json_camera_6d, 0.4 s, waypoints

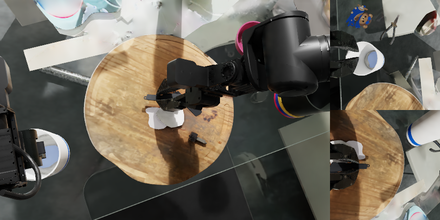R -9 -31 827, -63 12 77, 2 -99 17, 14. L -257 83 634, -24 14 96, 95 -18 27, 14. Camera 867, 15 -12 -98
{"right": {"position": [-0.009, -0.031, 0.827], "rotation": [-0.778, -0.121, -0.617, 0.020, -0.986, 0.168], "gripper": 0.014}, "left": {"position": [-0.257, 0.083, 0.634], "rotation": [-0.212, -0.973, 0.089, 0.947, -0.182, 0.266], "gripper": 0.014}}

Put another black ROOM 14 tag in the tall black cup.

{"right": {"position": [0.070, -0.021, 0.775], "rotation": [-0.871, -0.108, -0.479, 0.049, -0.990, 0.135], "gripper": 0.000}, "left": {"position": [-0.257, 0.082, 0.633], "rotation": [-0.213, -0.973, 0.089, 0.946, -0.182, 0.266], "gripper": 0.014}}
